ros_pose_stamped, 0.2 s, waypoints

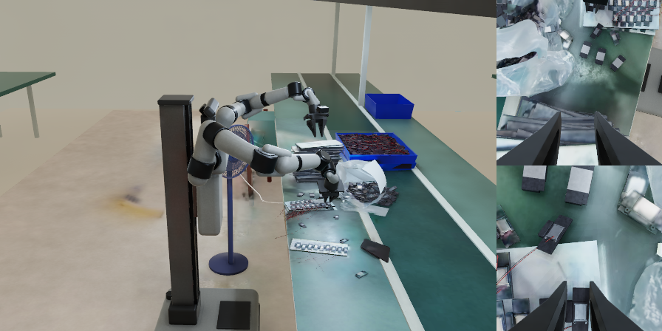R 523 -14 29, -4 42 -90, 99 12 1, 19. L 500 220 246, 12 -49 -86, -97 -26 1, 29. Base. Camera 249 -1806 834, -3 94 -34, 100 3 0
right_pose: {position: {x: 0.5234, y: -0.0136, z: 0.0295}, orientation: {x: -0.648, y: -0.730, z: -0.147, w: 0.161}}
right_gripper: {position: 0.0187}
left_pose: {position: {x: 0.4995, y: 0.2197, z: 0.2461}, orientation: {x: 0.766, y: -0.587, z: 0.204, w: 0.164}}
left_gripper: {position: 0.0294}
base: {forward: 0.0000, left: 0.0000, turn_left: 0.000}

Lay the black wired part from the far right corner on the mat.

right_pose: {position: {x: 0.5211, y: -0.0129, z: 0.0287}, orientation: {x: -0.648, y: -0.729, z: -0.145, w: 0.163}}
right_gripper: {position: 0.0104}
left_pose: {position: {x: 0.4995, y: 0.2197, z: 0.2458}, orientation: {x: 0.766, y: -0.587, z: 0.204, w: 0.164}}
left_gripper: {position: 0.0298}
